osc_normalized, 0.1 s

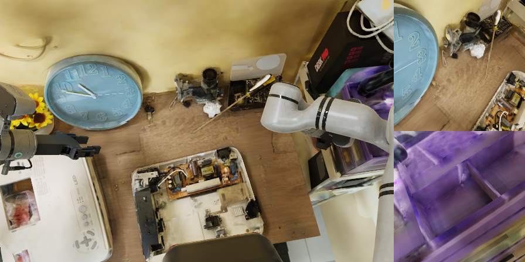R 338 -383 148, -2 -62 -79, -84 44 -32, 17. L 374 221 252, 16 -58 -80, -70 -64 32, 44. Camera 109 12 962, 34 -5 -94, -16 -99 0

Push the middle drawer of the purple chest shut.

[-0.007, 0.043, 0.044, -0.003, 0.002, -0.003, 0.30, 0.000, 0.000, 0.000, 0.000, 0.000, 0.000, -0.37]
